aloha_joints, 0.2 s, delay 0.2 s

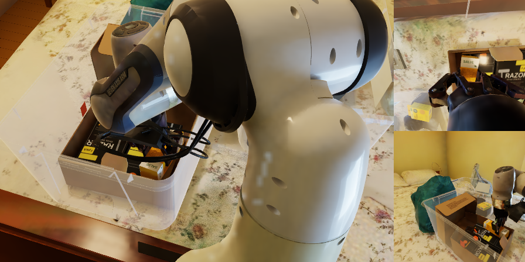R joints 2 14 40 -135 -18 138 57, 351 319 119, -5 -12 -99, -2 99 -12, 49. Camera -208 9 936, 62 23 -75, 36 -93 0
[0.037, 0.250, 0.705, -2.363, -0.312, 2.408, 0.988, 0.56]

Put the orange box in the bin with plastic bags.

[0.014, -0.007, 0.753, -2.279, -0.048, 2.147, 0.795, 0.10]
